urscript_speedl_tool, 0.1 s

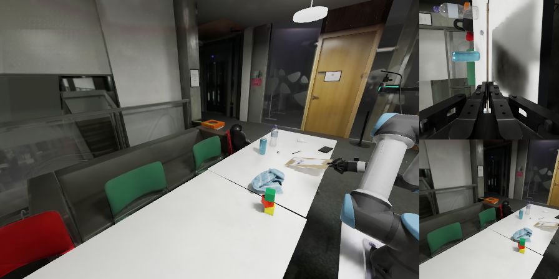R 899 619 1030, -64 29 71, 19 96 -21, 4. Camera 720, -1 36 93, 100 2 0

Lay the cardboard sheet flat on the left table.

speedl(in_tool([-0.001, -0.041, -0.005, 0.03, 0.04, 0.02]), a=5)
rq_move(254)
